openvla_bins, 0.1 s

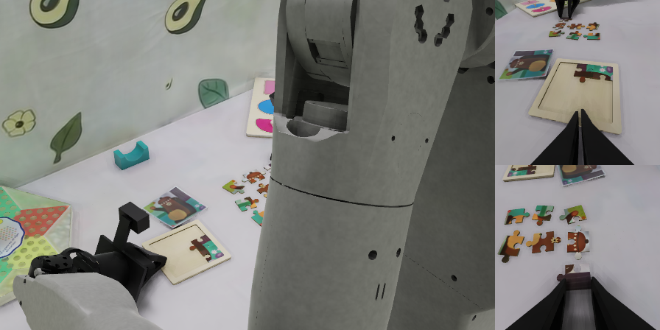R 63 -9 1350, -59 80 5, -54 -45 71, 28. L -140 153 1130, 61 -4 79, 73 43 -54, 3. Camera 823, 0 -80 -61

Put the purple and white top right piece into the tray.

128 126 126 128 128 128 68 128 128 128 128 128 128 11
